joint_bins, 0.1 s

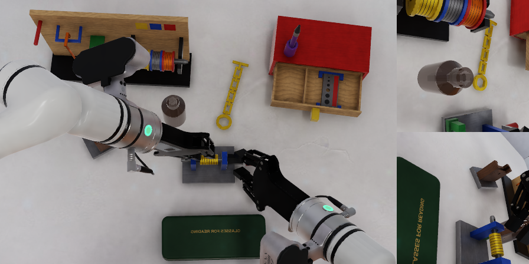R joints 9 100 -143 -89 2 13 -35, 342 -31 58, 57 58 -58, 69 4 72, 26. L joints -45 -96 124 70 99 59 -219, 352 33 85, 4 -52 -85, 3 -85 52, 17. Camera 157 26 916, 26 2 -96, 7 -100 0

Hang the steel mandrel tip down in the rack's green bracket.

129 129 128 129 128 128 128 102 128 128 129 128 127 127 162 63
